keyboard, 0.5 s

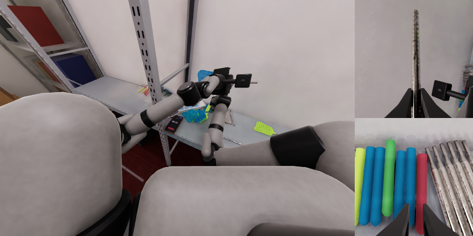R 300 487 555, 31 75 58, 88 0 -47, 13. L 241 211 424, 83 27 49, -1 88 -48, 9. Base. Camera 530, -1 72 70, 100 1 0

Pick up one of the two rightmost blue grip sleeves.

R> d4 f16 w24 i1 x6 L> x9
